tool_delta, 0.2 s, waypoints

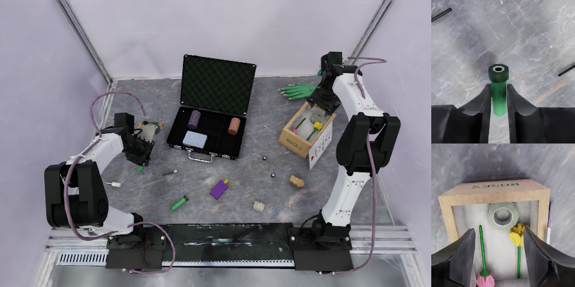R 388 733 569, 35 87 34, 71 -1 -70, 54. L -299 818 390, 15 95 28, 89 0 -46, 16. Camera 859, -2 87 50, 100 3 0

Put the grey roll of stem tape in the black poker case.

R499502502500500500501 L500500500500500500484
